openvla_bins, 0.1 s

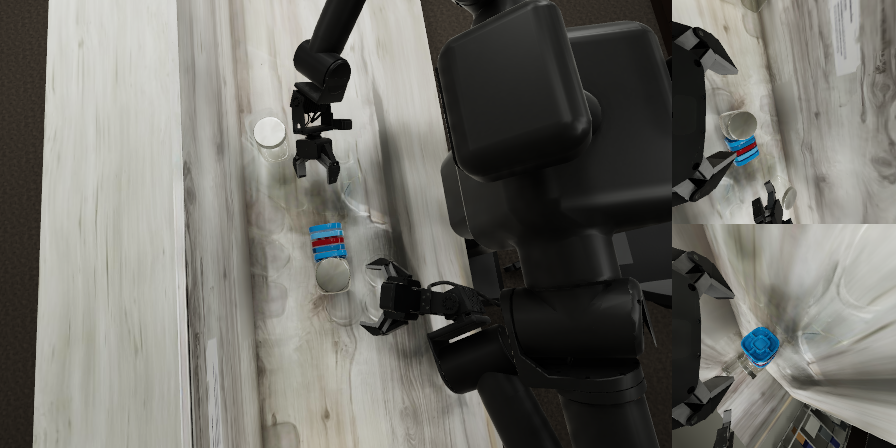R -51 -102 962, 5 93 36, 72 21 -66, 107. L 52 146 759, -76 4 64, 12 -97 20, 107. Camera 1024, 0 -19 -98

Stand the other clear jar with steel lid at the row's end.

125 122 127 125 140 136 255 128 128 128 128 128 128 255
